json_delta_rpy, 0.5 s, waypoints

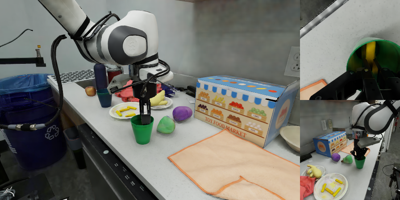R 487 32 56, 0 0 -100, 64 77 0, 12. Camera 163 -340 351, 63 68 -37, 73 -69 -2

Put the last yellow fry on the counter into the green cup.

{"arm": {"position": {"x": 2.0, "y": 0.6, "z": -0.5}, "rotation": {"roll": 0.0, "pitch": 0.1, "yaw": 0.0}, "grip": 0.28}}
